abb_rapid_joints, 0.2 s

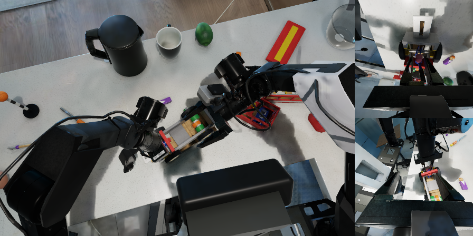R joints 28 119 -81 27 59 -56, 292 -17 208, -35 85 -40, 91 20 -37, 86. L joints -37 118 -67 16 -1 -149, 289 83 86, -1 -26 -96, 92 38 -12, 25. Camera 169 52 816, 26 -5 -96, -18 -98 0
T_ROB_R: MoveAbsJ [28.0,119.4,-81.3,26.6,58.8,-56.2], vmax, fine, tool0;
T_ROB_R: g_MoveTo 86.4;
T_ROB_L: MoveAbsJ [-37.3,118.1,-66.9,15.9,-1.2,-148.9], vmax, fine, tool0;
T_ROB_L: g_MoveTo 24.8;

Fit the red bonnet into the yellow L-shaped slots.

T_ROB_R: MoveAbsJ [25.7,108.5,-66.0,15.1,54.6,-45.5], vmax, fine, tool0;
T_ROB_R: g_MoveTo 95.4;
T_ROB_L: MoveAbsJ [-36.3,112.3,-66.7,20.6,-1.0,-148.2], vmax, fine, tool0;
T_ROB_L: g_MoveTo 24.6;
